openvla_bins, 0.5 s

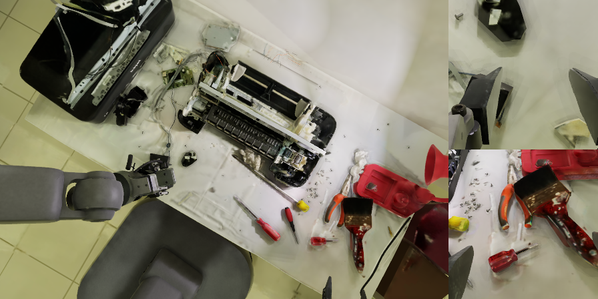R 309 343 749, 29 -71 64, 93 37 -1, 88. L -156 71 870, 33 -8 94, 22 98 1, 49. Camera 928, 1 -5 -100

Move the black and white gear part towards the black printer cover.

128 128 128 128 128 128 255 142 112 130 123 114 216 175
